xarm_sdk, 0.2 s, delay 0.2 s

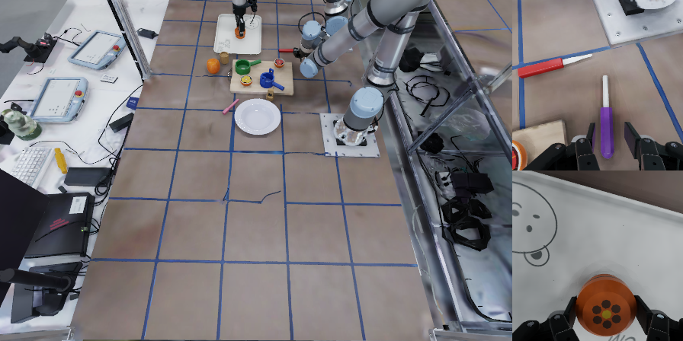R 543 -341 38, 0 0 -100, -26 97 0, 67. L 181 -78 65, -13 -48 -87, -97 25 0, 36. Camera 462 1122 1000, -2 -48 -88, -100 -1 3
right.set_servo_cartesian([543.2, -341.0, 37.8, -179.9, -0.1, -164.8])
right.set_gripper_position(693)
left.set_servo_cartesian([181.0, -78.0, 65.1, 179.7, -30.0, -104.3])
left.set_gripper_position(372)

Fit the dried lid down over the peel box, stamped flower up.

right.set_servo_cartesian([543.2, -341.1, 32.4, -179.9, -0.1, -164.8])
right.set_gripper_position(682)
left.set_servo_cartesian([181.2, -78.0, 65.3, 179.7, -30.0, -104.3])
left.set_gripper_position(376)
